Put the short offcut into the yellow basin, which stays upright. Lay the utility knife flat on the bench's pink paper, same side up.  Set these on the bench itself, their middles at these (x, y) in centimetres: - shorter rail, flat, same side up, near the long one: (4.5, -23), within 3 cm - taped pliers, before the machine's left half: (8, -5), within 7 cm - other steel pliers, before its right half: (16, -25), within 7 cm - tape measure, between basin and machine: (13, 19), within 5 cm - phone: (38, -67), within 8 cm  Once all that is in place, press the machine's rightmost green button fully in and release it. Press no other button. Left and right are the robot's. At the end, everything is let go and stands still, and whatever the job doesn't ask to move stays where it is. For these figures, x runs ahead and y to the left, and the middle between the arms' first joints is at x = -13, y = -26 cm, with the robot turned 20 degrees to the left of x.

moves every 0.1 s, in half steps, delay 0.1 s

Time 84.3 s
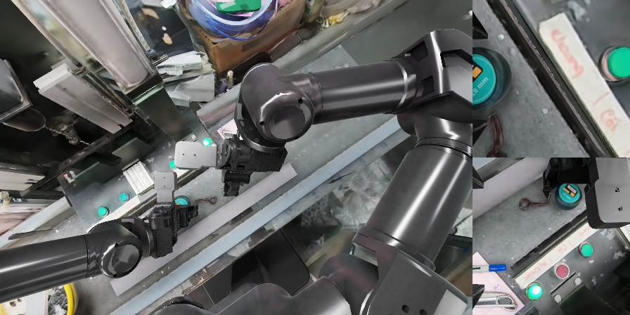C579 R492646271474597501503500600095e577580286 L455686249499597526600501502083e397572211

L501504503501502498461e483524490
L503502499499500497461
L502498501501500498471
L501498503500500500479
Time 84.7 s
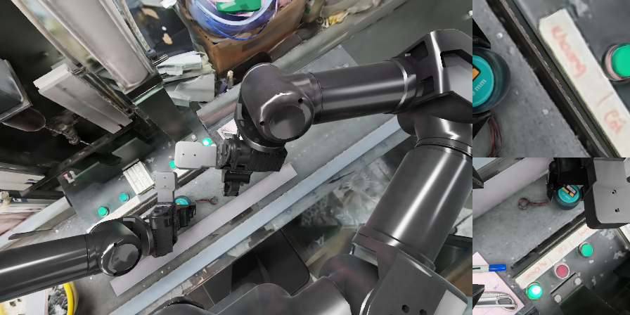C579 R492646271474597501503500600095e577580286 L455686248499597525600500502066e396574210

L501498503500500500479
L501498503502500501479
L502476501
L502454501
L480428486501502498490
